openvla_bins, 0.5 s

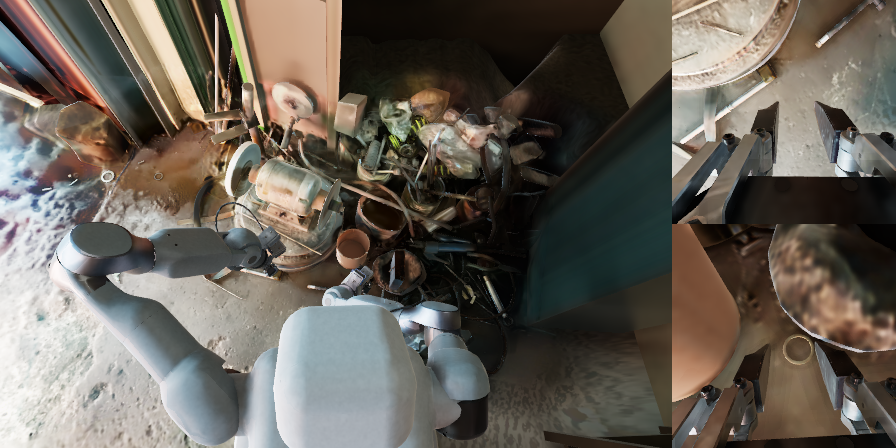R 125 201 1541, 40 -15 90, 77 59 -25, 38. L -204 143 1278, 11 29 95, 67 69 -29, 29. Camera 1503, 2 -40 -92

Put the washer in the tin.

128 128 129 129 127 129 0 128 128 128 128 128 128 76
